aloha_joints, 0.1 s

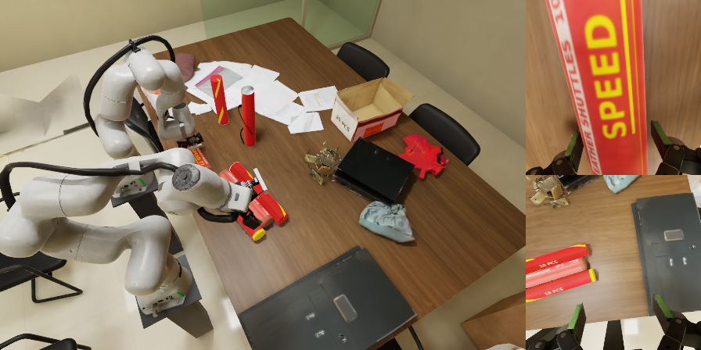R joints -28 -64 13 -159 24 121 -27, 350 -350 506, 48 -2 -88, 1 -100 2, 88. L joints 3 28 3 -152 -71 178 165, 317 424 36, -1 0 -100, -100 -8 1, 88. Camera 164 -780 1363, 27 52 -81, 89 -46 0
[0.061, 0.483, 0.060, -2.658, -1.245, 3.111, 2.878, 1.00, -0.497, -1.118, 0.227, -2.768, 0.414, 2.116, -0.473, 1.00]

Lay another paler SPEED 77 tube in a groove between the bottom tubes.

[0.212, 0.500, -0.066, -2.655, -1.192, 3.170, 2.864, 0.54, -0.497, -1.118, 0.227, -2.768, 0.414, 2.116, -0.473, 1.00]
